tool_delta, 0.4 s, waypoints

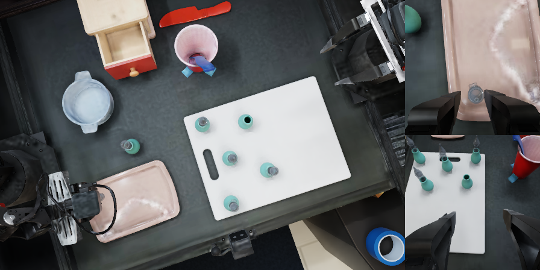R 244 533 178, -70 65 -29, -39 0 92, 61. L -261 716 -87, 36 93 10, 25 1 -97, 31. Camera 753, 0 100 9, 100 0 0

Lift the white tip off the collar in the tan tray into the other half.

R500500500 L505504491499501500501
